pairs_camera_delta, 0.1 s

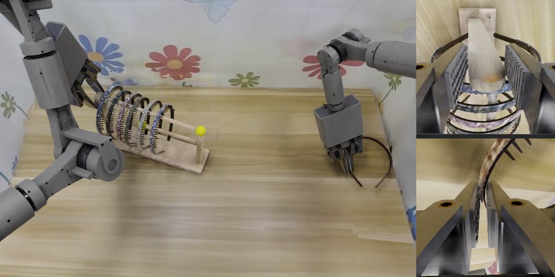R 360 70 917, 35 73 59, 92 -39 -7, 5. L -266 -98 830, 18 40 90, 32 -89 33, 32. Camera 878, 0 -49 -87

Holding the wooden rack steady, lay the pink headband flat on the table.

R: position x=+0 y=+6 z=+9 rotation rx=+0.2 ry=+0.1 rz=-0.2 grip=-5 | L: position x=+0 y=+0 z=+0 rotation rx=+0.0 ry=+0.1 rz=+0.0 grip=-4
